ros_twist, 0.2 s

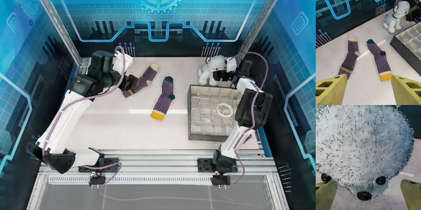R 521 -388 144, 79 21 -57, 25 -97 -2, 85. L 310 122 368, 64 -47 -60, -61 -79 -2, 60. Camera -174 3 956, 50 0 -87, 0 -100 0

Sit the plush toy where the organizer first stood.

right_twist: {linear: {x: -0.105, y: -0.015, z: 0.076}, angular: {x: 0.05, y: -0.01, z: 0.03}}
right_gripper: {position: 0.085}
left_twist: {linear: {x: 0.000, y: 0.000, z: 0.000}, angular: {x: 0.00, y: 0.00, z: 0.00}}
left_gripper: {position: 0.060}
